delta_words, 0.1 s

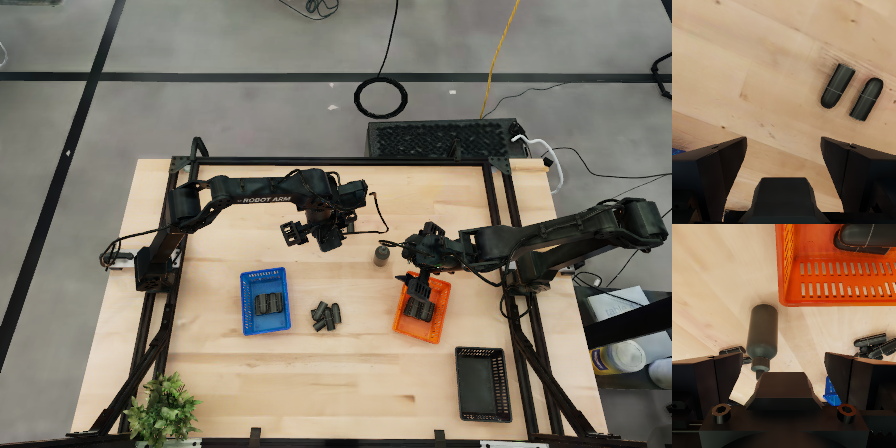R 163 927 313, -57 80 19, -32 0 -95, 69. L -42 955 403, -1 100 1, 92 0 39, 63. Camera 1031, 0 91 41, 100 0 0

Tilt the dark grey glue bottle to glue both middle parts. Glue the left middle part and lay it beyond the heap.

R left 5 away 14 tipaway 2 cw 1 tipleft 5 open 1 L right 17 down 9 away 22 tipaway 1 cw 10 open 2
